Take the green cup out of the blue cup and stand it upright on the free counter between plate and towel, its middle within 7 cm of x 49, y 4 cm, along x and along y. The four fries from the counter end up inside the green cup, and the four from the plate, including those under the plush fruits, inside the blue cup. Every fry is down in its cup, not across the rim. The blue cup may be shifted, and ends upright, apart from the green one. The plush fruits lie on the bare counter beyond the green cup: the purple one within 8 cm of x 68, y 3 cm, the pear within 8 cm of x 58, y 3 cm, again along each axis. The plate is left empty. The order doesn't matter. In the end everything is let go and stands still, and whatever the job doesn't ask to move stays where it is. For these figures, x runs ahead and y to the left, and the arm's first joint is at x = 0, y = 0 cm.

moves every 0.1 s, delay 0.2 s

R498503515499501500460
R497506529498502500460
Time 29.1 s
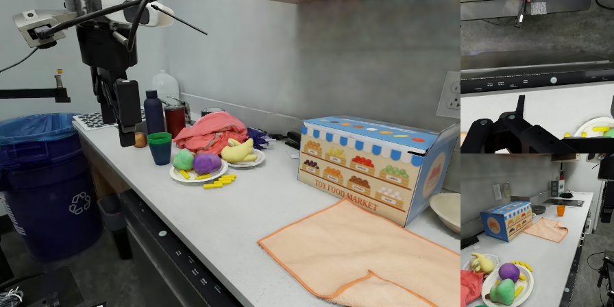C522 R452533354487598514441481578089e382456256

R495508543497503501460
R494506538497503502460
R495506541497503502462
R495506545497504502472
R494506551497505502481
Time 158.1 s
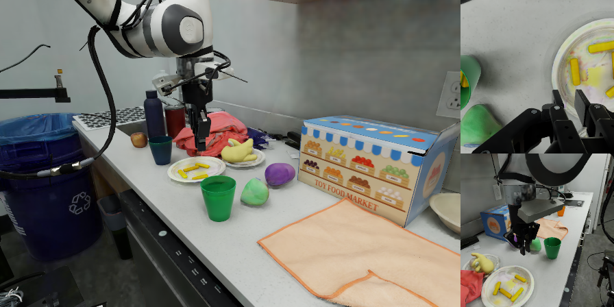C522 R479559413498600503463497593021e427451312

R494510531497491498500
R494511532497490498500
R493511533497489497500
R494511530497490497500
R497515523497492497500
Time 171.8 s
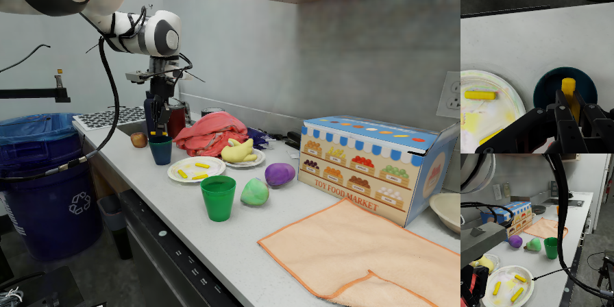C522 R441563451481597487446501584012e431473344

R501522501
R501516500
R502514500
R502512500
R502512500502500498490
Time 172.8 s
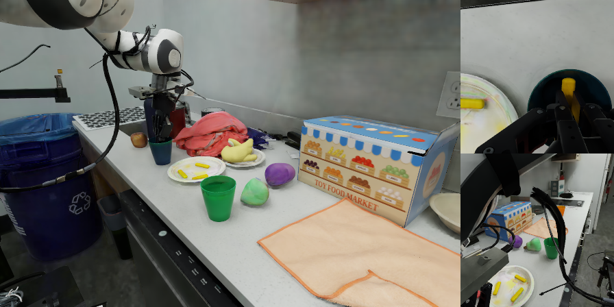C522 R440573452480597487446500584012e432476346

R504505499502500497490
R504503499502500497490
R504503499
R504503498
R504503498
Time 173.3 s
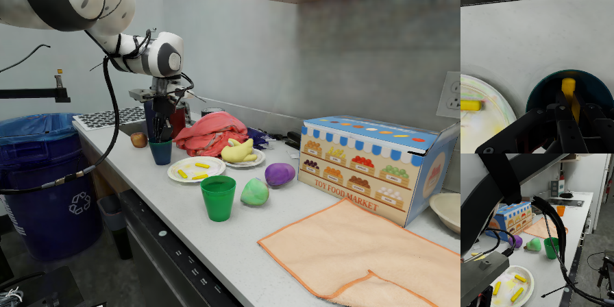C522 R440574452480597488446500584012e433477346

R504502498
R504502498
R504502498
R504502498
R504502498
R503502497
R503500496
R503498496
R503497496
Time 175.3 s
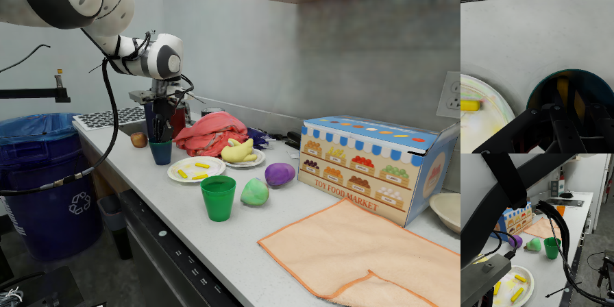C522 R441575452481598489447499585021e432476346

R501498498
R501499499
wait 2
R501478499
R502457499
R511443490
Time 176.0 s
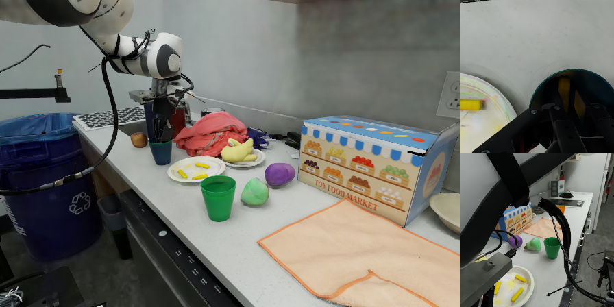C522 R441575452482598490447499585021e432474344

R520437481500500497500
R529458473501500497500
R534480467501499496500
R536500462501499496500
R526508471501499497500
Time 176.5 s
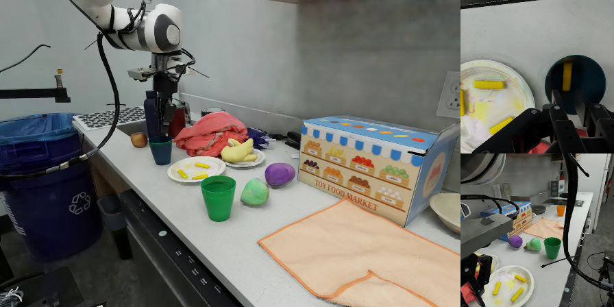C522 R449556447486599492447499585021e431467338

R525512472502498496500
R526512471502498496500
R530512468503498495500
R523508474502499496500
R525508473502499496500
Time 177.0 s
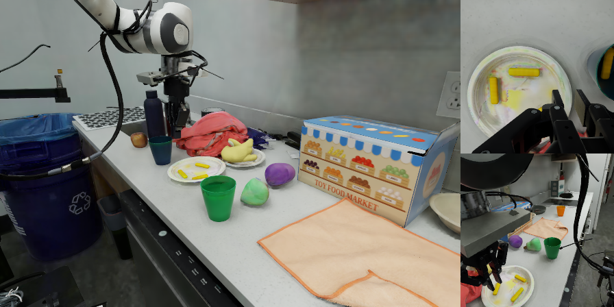C522 R460561437491599494447500584021e431462330

R525509473503498495500
R527510473503498495500
R523508475502498496500
R519509479502499497500
R515509484502499497500
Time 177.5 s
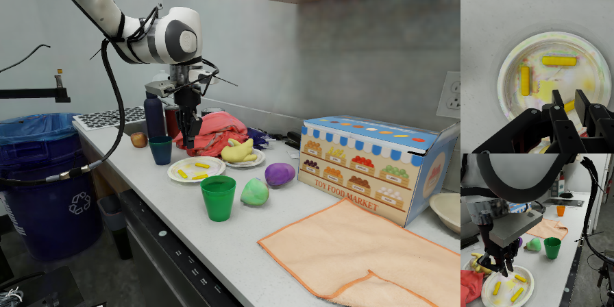C522 R471565427496600497446500584021e431458325

R512509488502498498500
R510508491
R508506493501498498500
R507505495
R506504496
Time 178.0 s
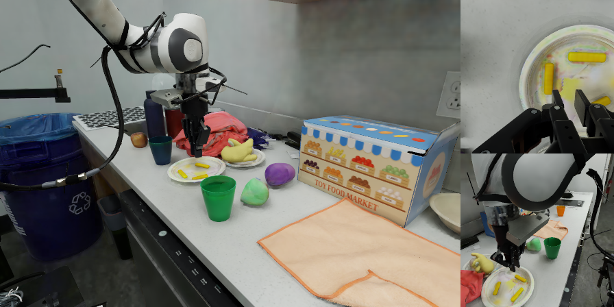C522 R476569422498600499446500584021e431456322

R506503496
R507503496
R507502497501499499500
R505500499
R503499501
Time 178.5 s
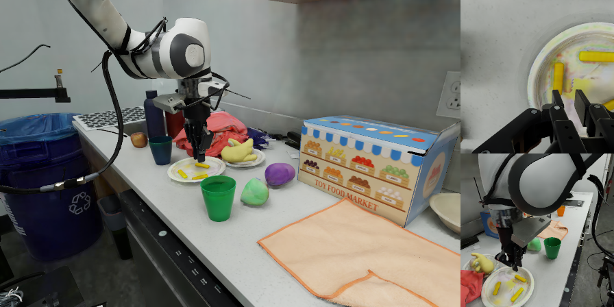C522 R478571419499600499446500584021e431456321

R501498502
R501497502
R501497502
R501498502
R501498502
R501498502
R501498502
R501498502
R501498502
R500498502
R500499502
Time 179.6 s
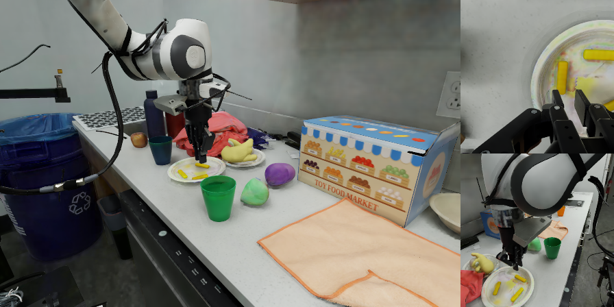C522 R479571419500600500446500584021e431456321

R499499502
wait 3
R497511500500502500508
R494522498500503500508
R495522498500503500507
R495525499499504500500
R496525500499504500500
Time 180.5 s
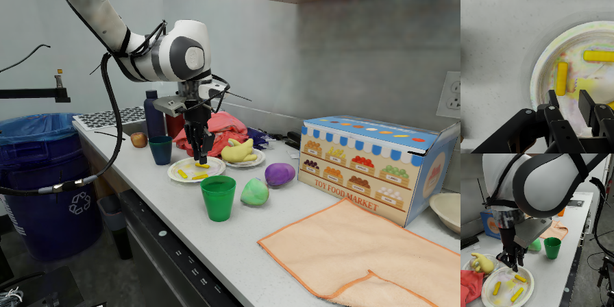C522 R478574419500600501445499583030e432456321

R497523502500504500500
R498522503500504500500
R499520503500504499500
R499518503499504499500
R499514503499503499500
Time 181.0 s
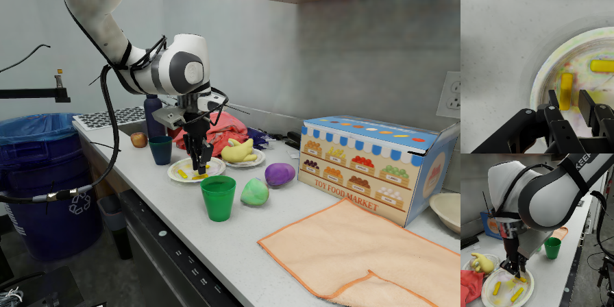C522 R477580418500600501446499584030e433457323

R499510503500503500500
R497509505500503500500
R496510506500503500500
R495511508500503500500
R494512509499503500500
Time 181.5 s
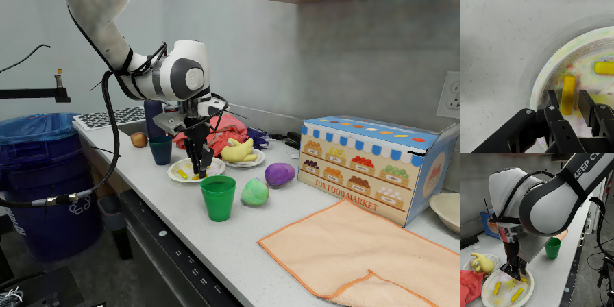C522 R477583418500600500446500584030e433458324

R494511509499504500500
R495508510499504500500
R497506510500503500500
R499505509500503499500
R500505508500503499500
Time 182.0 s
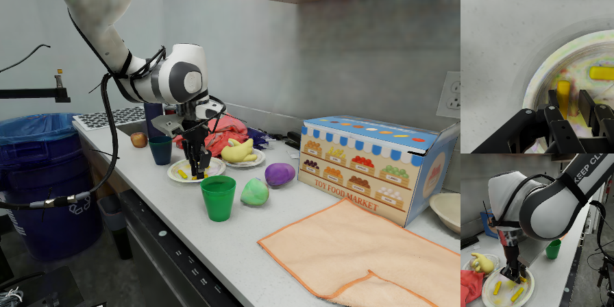C522 R475584419500600500446499584030e434459325

R500506507499503500500
R499506507499504500500
R499506507499504500500
R499505507499503500500
R499505507499503500500
R499505507499503500500
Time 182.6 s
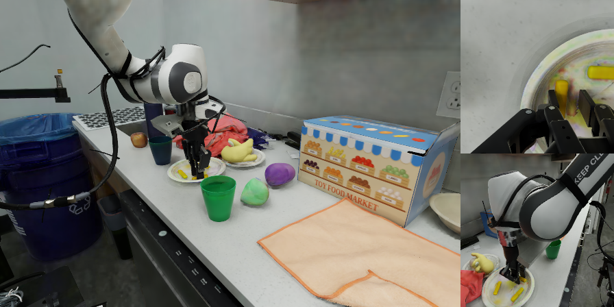C522 R475584420500600501446499584030e434459325

R499505507499503500500
R499505507499503500500
R499505507499503500500
R500505506
R501504503
R502502501
R502500499
R502499498
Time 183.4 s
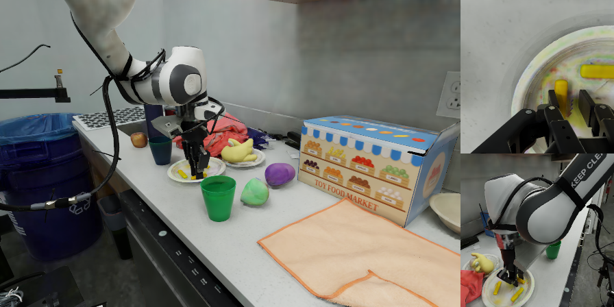C522 R475586422500600501447499585030e434460327

R502499497
R501499497
R501499497
R501500497
R501500497
R501499497
R501499497
R501499497499501500471
R501499497499501500471
R501499497499500500473
R501500497499500500484
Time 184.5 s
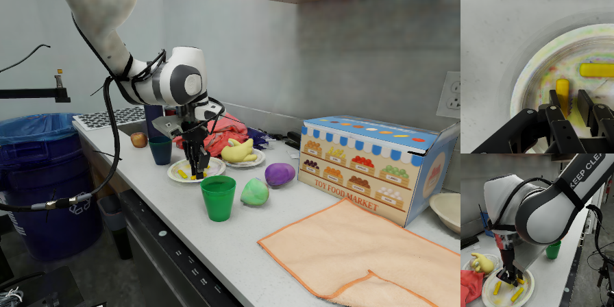C522 R475586422500600501448499585017e434460327

R501500497499500500488
R501500497499500500488
R501500497499500500488
R501500497
R501500497
R501500497
R500500498
R500479498
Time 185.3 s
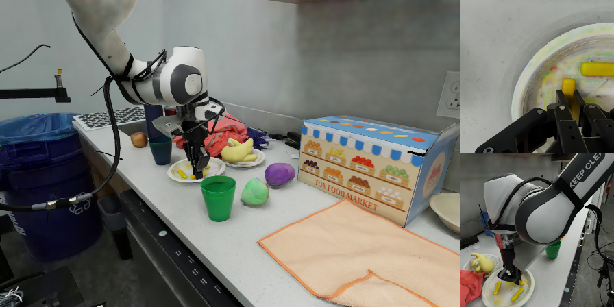C522 R475586422500600500448500585013e434460327

R499458499
R497438502
R493426504
R477431514500500502490
R463442525499500506490
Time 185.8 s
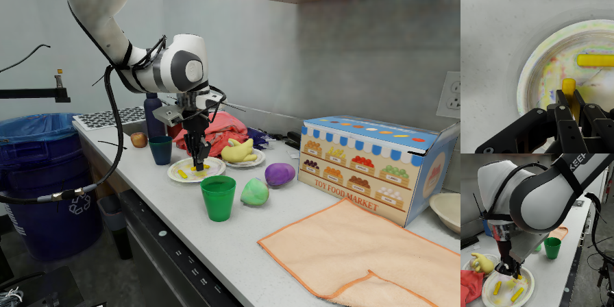C522 R476573422501600499448502586013e432458325

R454464533498500508490
R453483537498501509490
R456496539498501509490
R468503532498501508490
R469505533498501508490
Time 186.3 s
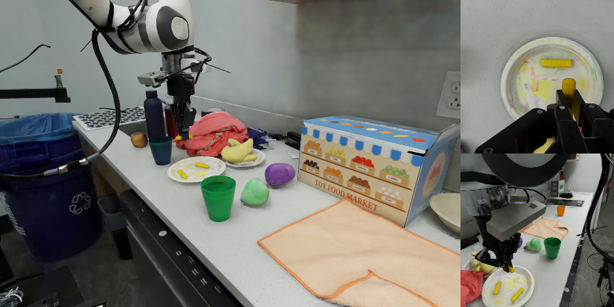C522 R463557431497600495447503585013e428457325

R467503534498502509490
R464501536499502509490
R468499533499501508490
R471500530500501508490
R475501526500501508490
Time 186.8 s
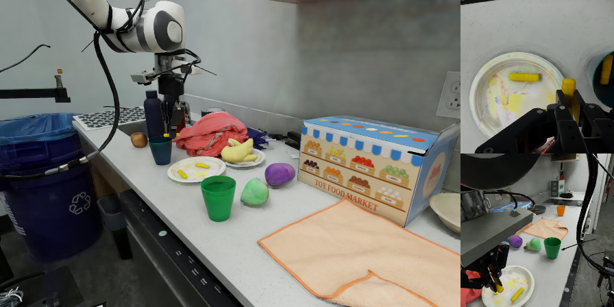C522 R453559440492599491447503585013e429463333

R478501523500502507490
R480501521500502507490
R481500519500502507490
R482500517500501506490
R484499515501501506490
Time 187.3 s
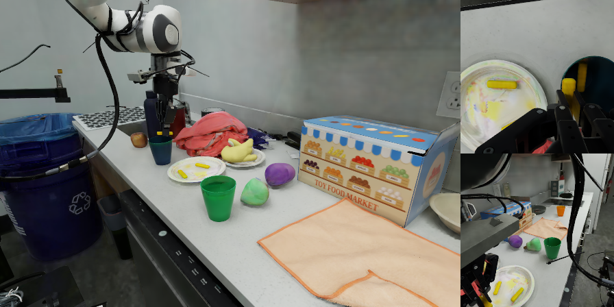C522 R447559446488599489447503585013e430468339

R484499514501501506490
R484499513501501506490
R485499513501502506490
R487499511501502505490
R489499509501502505490
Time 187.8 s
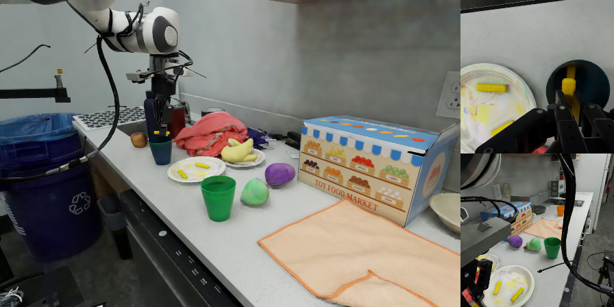C522 R444560449487598488447503585013e430470342

R490499507501501505490
R491498506501501505490
R491498506501501505490
R491498505502501505490
R491498505502501505490
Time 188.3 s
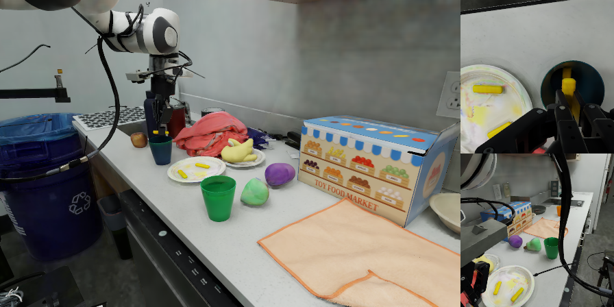C522 R444560450486598488447503585013e430472343

R491499505502501505490
R491499505502501504490
R491499505502501504490
R491499505502501504490
R492499505502501504490
R492499505502501504490
R493499505502501504490
R494499505502501504490
R495499504502501504490
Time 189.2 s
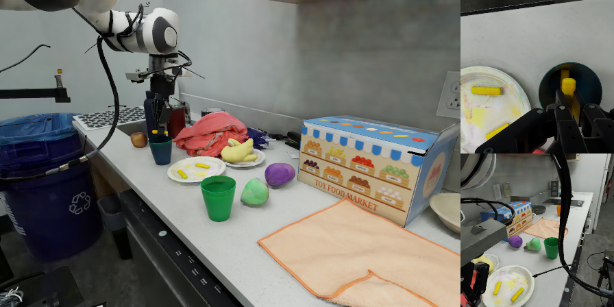C522 R443560450485598488447503585013e430472343

R495499504502501503490
R496499504502501503490
R496499504502501503490
R496499504502501503490
R496499504502501503490
R496499504502501503490
R497499504501501503490
R498500503
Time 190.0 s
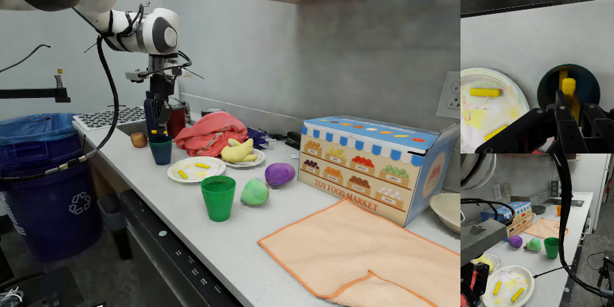C522 R442560451484598488448502585013e430472343

R500500503
R500501502
R499501502
R499501502
R499500502
R500500502
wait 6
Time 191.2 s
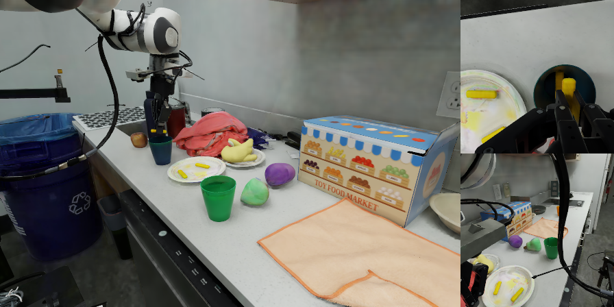C522 R442559451482598489448500586013e430472343

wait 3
R499510499
R499521499
R500520499
R500524499
R500523499
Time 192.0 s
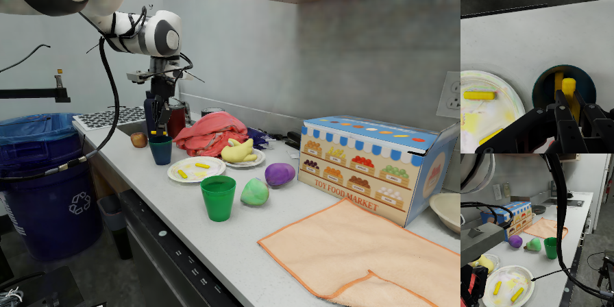C522 R441563452481598488449501586013e431473344

R500522498
R501516498
R501514498
R501512497
R501512497
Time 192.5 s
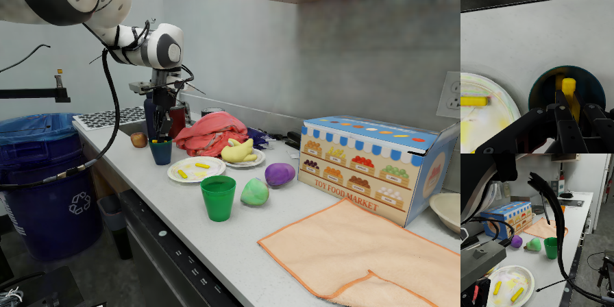C522 R441570452481597488449500586013e432475346

R501512497
R502512497
R502512497
R502511497
R502508497
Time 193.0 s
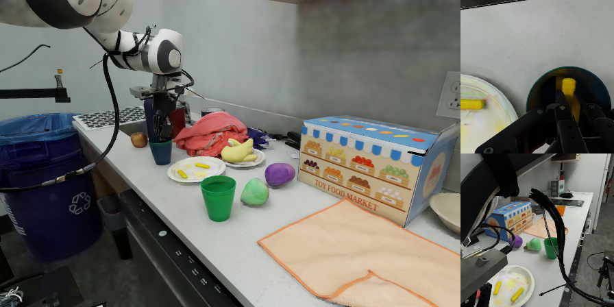C522 R441573452481597488449500586013e432476346

R502505497
R502503497
R502502497
R502502496
R502500496
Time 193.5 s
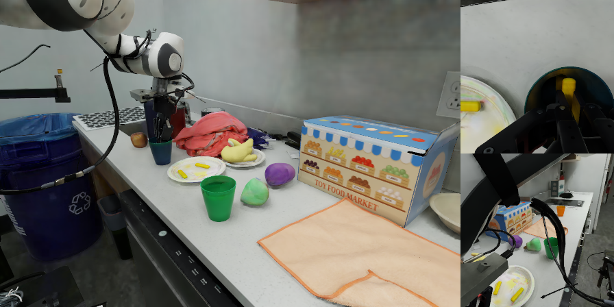C522 R441575452481597489449500586013e432477346

R503498496
R503497496
R503497495
R503497495
R503497496
R503497496
R503497496
R503497496501498498514
R503497496501498498509
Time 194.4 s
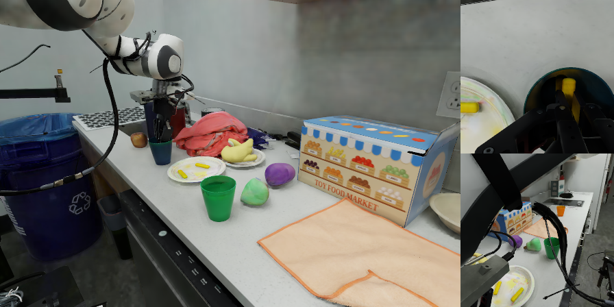C522 R441576452481597489449500586013e432477346

R503497496500499498509
R503498496
R503498496
R503499496
R503498497
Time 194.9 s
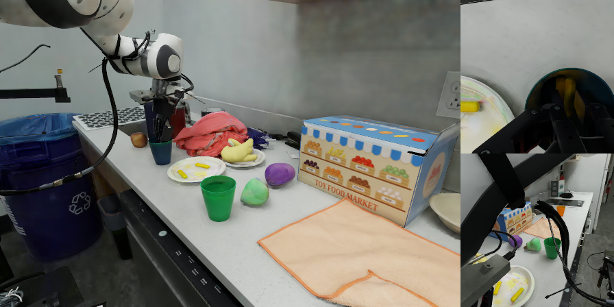C522 R441575452481598490449499586021e432475345

R503498497
R503498497
R503498497
R502498497
R503478497
R503458497
R510446494500500499500
R516441492499502499500
R521456490499509498500
R522473491498516497500
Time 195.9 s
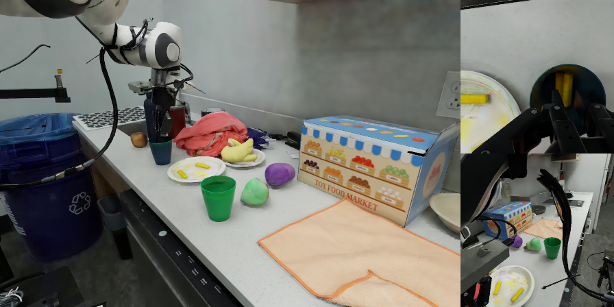C522 R443563451483598491449499586021e431472343

R521490490498522497500
R520500489498526497500
R521507488499527496500
R523509488500528496500
R525510487500528496500
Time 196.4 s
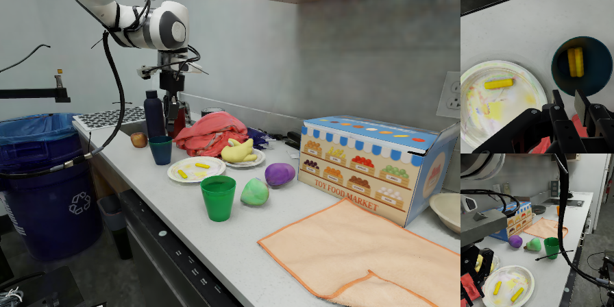C522 R453557449487599494470502595021e431468339

R526510487500528496500
R526510487500527496500
R526510488501527496500
R525510488501527495500
R524510488501528495500
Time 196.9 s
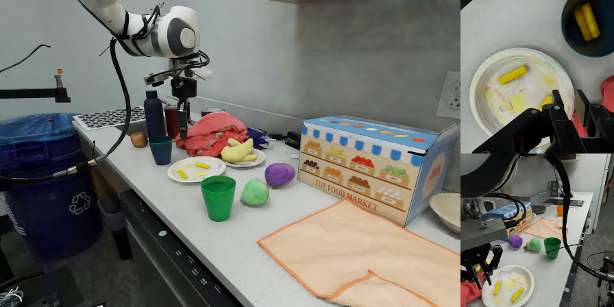C522 R465562444492600497502503600021e431466336

R521510489500527495500
R518509491500526495500
R511507494500519496500
R507507496500514497500
R505507497500509497500
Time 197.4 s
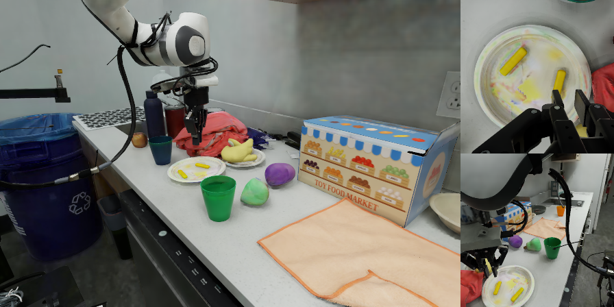C522 R475566440497600500532501595021e432465335

R504507497499507497500
R504507498499506498500
R504507499499505498500
R504507500500505498500
R505508500500504498500
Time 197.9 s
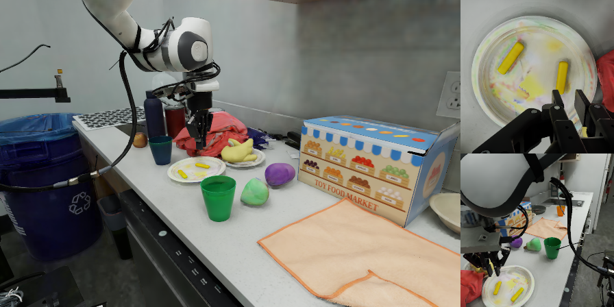C522 R477569439498600500539501592021e432465335

R503507501499504498500
R502505501499503498500
R500503503499503498500
R500503504
R500503504
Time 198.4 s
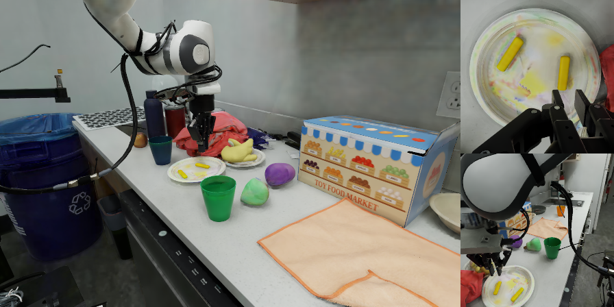C522 R479570438499600500542500591021e432465335

R500503504
R500503504
R500503504
R500503504
R500502503
